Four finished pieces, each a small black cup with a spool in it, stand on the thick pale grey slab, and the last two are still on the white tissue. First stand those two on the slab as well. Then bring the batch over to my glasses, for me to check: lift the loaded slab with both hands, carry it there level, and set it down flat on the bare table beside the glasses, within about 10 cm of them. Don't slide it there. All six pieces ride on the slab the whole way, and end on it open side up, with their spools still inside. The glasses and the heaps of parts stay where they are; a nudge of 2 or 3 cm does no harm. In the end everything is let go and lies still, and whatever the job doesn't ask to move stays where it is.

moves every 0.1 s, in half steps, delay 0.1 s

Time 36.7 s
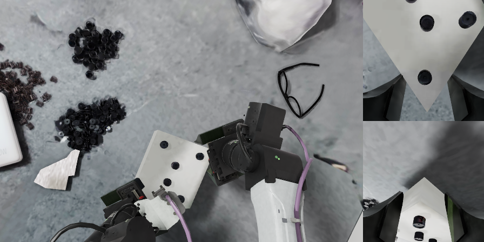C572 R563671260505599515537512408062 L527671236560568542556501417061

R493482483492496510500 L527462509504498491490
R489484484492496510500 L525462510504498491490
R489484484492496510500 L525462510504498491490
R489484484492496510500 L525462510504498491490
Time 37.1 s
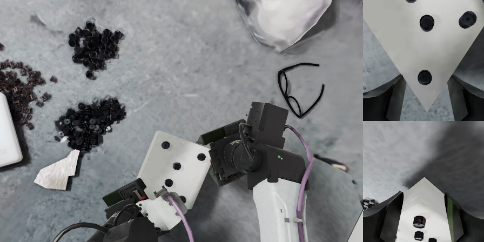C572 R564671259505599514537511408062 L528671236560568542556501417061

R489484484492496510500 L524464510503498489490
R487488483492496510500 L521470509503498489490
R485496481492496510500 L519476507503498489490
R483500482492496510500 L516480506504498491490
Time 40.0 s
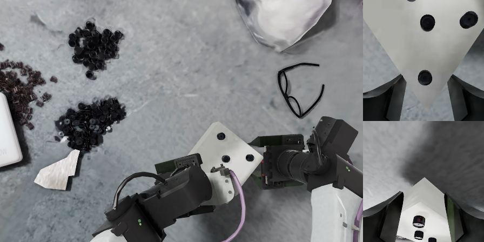C572 R595669257508599514506514401061 L553669246569570520528500404061

R548510479492532510500 L594472532502540483490
R546510477491532511500 L593472531500540484490
R544512478491532511500 L593474529500540484490
R539512477489530511500 L591476523498542484490
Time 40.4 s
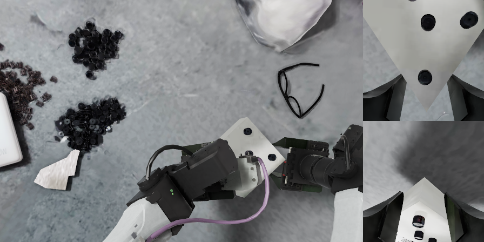C572 R607668257511598515491516402061 L564668251571569511515500401061

R536514474489530513500 L590478519498542484490
R534514474487530514500 L592482517496544485490
R530518473487528514500 L589486515494542485490
R528522474485528514500 L586490512494542487490
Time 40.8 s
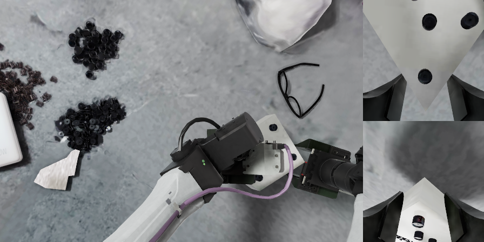C572 R621668256513598516472519406061 L578667259573568499498501400060

R518542476485522514500 L574510507493538489490
R507556481483516515500 L563526502494534491490
R489556482483508515500 L541528491492528492490
R482558488485502512500 L530532488494522491490
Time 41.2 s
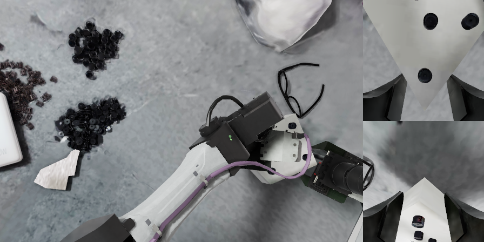C572 R631671255514598514459519411061 L588670264572568490486500401059

R479550491486498510500 L524528487495518491490
R484548494488498508500 L526526489497518488490
R484542494489498507500 L526522489497516488490
R484538494489498505500 L524520489499516488490
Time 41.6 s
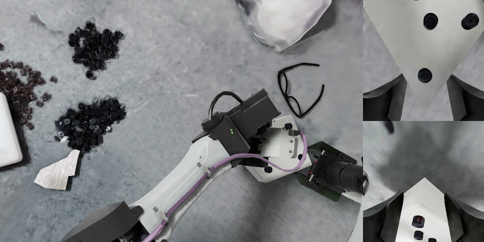C572 R632677255511599512457516411061 L589675265571569486484497401059

R486534495491498505500 L524516489501516487490
R489532497490498503500 L525516491501516487490
R491536498492498502500 L525520493501516489490
R491532498492498502500 L525516493501516487490
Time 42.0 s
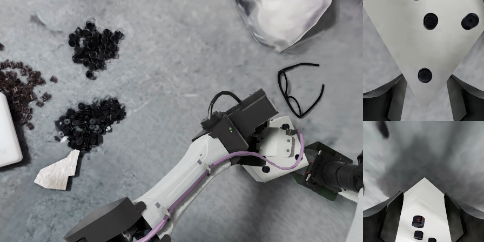C572 R632680255510599511457514411061 L589678265570569485484496401059

R491530498492496502500 L523514492501514487490
R491530496492496502500 L520514490501514489490
R491526496492496502500 L520512490501514489490
R491522496492496500500 L520510490503514489490
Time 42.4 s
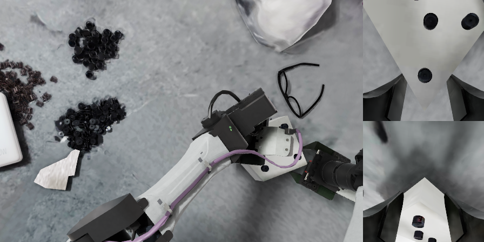C572 R632682255510599510456514411061 L590680265570570485483496401059

R491520496494496500500 L522506490503514487490
R491518496494496500500 L522504490503514487490
R491518496494496500500 L522504490503514487490
R491518496494496500500 L520504490503514487490
R491516496494496500500 L520504488503514487490
R491518496494496500500 L520506490503514487490
R491516496494496500500 L520504490503514487490
R491518496494496500500 L520504488501514487490
R491518496492496500500 L520506488501514487490
R489518497492496500500 L520506488503514487490
R489518497494496500500 L520504488503514487490
